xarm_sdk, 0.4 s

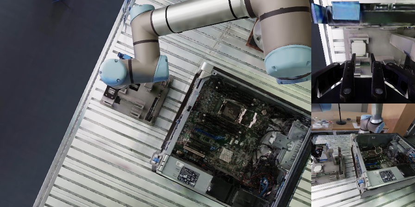R 401 -439 107, 0 0 -100, 2 100 0, 30. Camera 481 -278 1494, -4 -2 -100, -40 92 0
arm.set_servo_cartesian([400.9, -439.0, 106.8, -179.8, -0.3, 179.1])
arm.set_gripper_position(290)

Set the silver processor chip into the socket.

arm.set_servo_cartesian([400.4, -445.5, 85.3, -179.9, -0.3, 178.6])
arm.set_gripper_position(296)
